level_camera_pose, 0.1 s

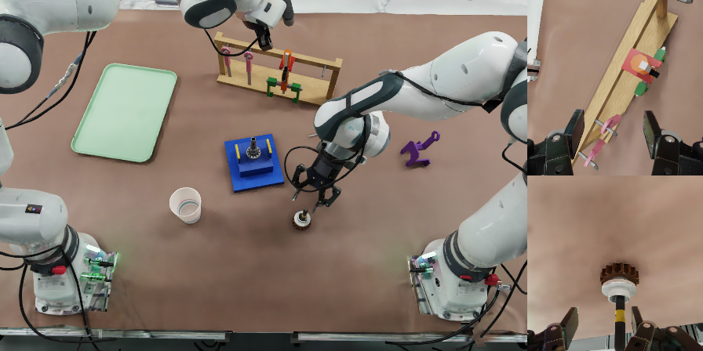R 136 1020 408, -42 73 -54, 83 6 -55, 58. L 22 788 819, 24 90 37, 22 32 -92, 56. Camera 1100, 2 90 44, 100 -2 0
R534755352458573446583506445058 L505697455524590537522532408056

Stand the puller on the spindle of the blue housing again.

R537754351461574445584503445058 L515706453540588526545505411056
